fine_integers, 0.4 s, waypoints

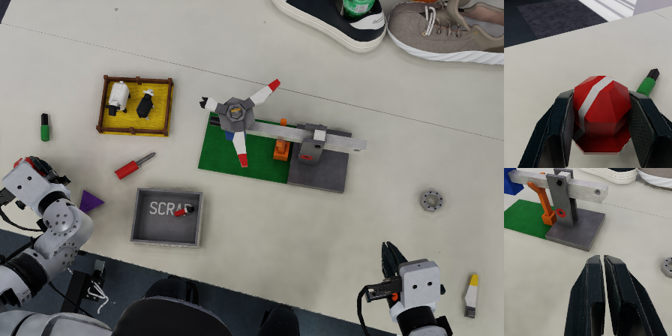R 247 -226 149, 83 43 -36, 45 -89 -1, 3. L 232 397 58, 48 82 -32, 87 -49 4, 36. Camera 79 -60 947, 28 8 -96, 27 -96 0
24666,-22583,14888,-23255,-5440,-15869,325,23210,39662,5827,-18645,-11296,-13717,3593

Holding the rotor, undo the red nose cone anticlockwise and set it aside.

24666,-22583,14887,-23245,-5451,-15879,276,21789,40642,3800,-18398,-11148,-13190,2478
